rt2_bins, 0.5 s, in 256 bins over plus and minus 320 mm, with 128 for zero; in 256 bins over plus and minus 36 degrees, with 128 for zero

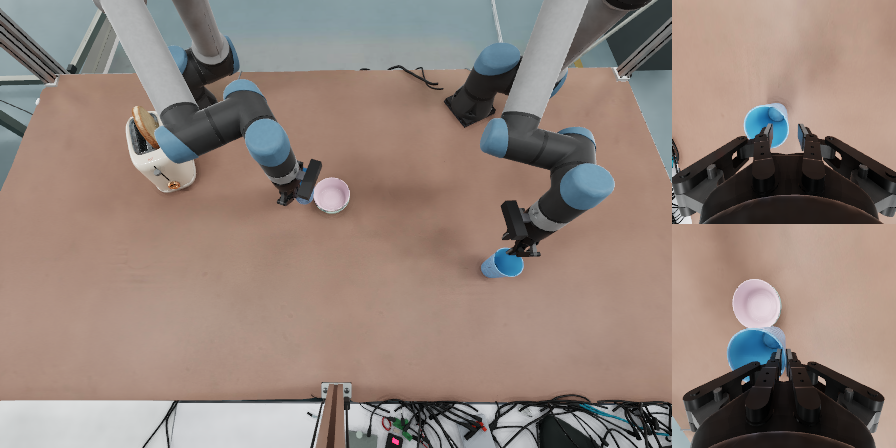R 456 -100 201, -12 3 -99, 94 -33 -12, 6. L 595 490 160, 12 0 -99, -99 -2 -13, 35. Camera 815 27 942, -33 -2 -94, 0 100 -2

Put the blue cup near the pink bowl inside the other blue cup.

0 128 128 128 128 128 128 255 128 128 128 128 128 128 149
